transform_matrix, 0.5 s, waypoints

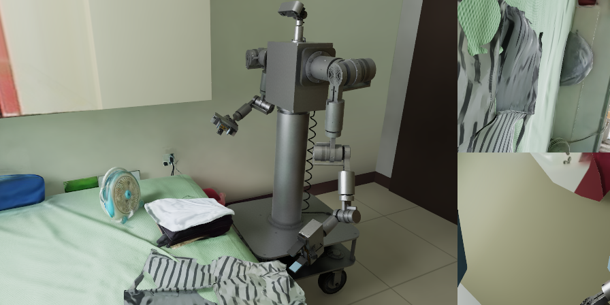R 290 -199 433, 38 92 5, -76 34 -55, 55. L 289 545 144, 90 32 -29, 25 15 95, 81. Camera 855 1408 923, -33 -88 -34, -94 35 0
right matrix: 0.527 -0.761 0.378 0.290 -0.170 0.341 0.925 -0.199 -0.833 -0.551 0.050 0.433; gripper: 0.055
left matrix: -0.353 0.253 0.901 0.289 0.934 0.154 0.323 0.545 -0.057 0.955 -0.291 0.144; gripper: 0.081

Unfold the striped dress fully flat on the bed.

left matrix: -0.250 0.633 0.733 0.238 0.966 0.113 0.232 0.529 0.064 0.766 -0.640 0.085; gripper: 0.082
